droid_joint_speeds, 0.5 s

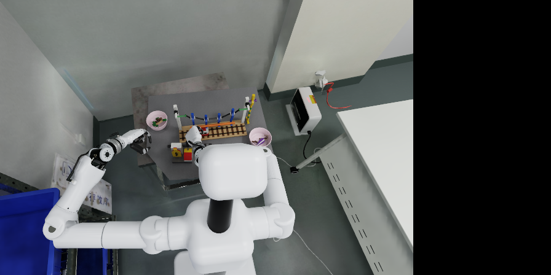R joints -74 -7 81 -102 79 33 79, 479 45 52, 21 -8 -97, 83 55 14, 90, tips -40 97 193, -38 201 201, -50 121 152, -70 125 143, -91 131 136. L joints -69 84 -50 -115 27 17 -39, 398 257 203, -10 -64 -76, 99 -15 0, 19, tips 22 101 201, 22 157 213, 33 118 159, 55 122 155, 77 127 151. Camera -101 28 1124, 48 -3 -88, -11 -99 -2

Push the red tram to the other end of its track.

[-0.02, -0.17, 0.35, -0.17, 0.44, -0.10, 0.04, 0.00, 0.000, 0.000, 0.000, 0.000, 0.000, 0.000, 0.000, 0.000, 0.000, 0.000, 0.000, 0.000, 0.000, 0.000, 0.000, 0.00, 0.00, 0.00, 0.00, 0.00, 0.00, 0.00, 0.75, 0.000, 0.000, 0.000, 0.000, 0.000, 0.000, 0.000, 0.000, 0.000, 0.000, 0.000, 0.000, 0.000, 0.000, 0.000]
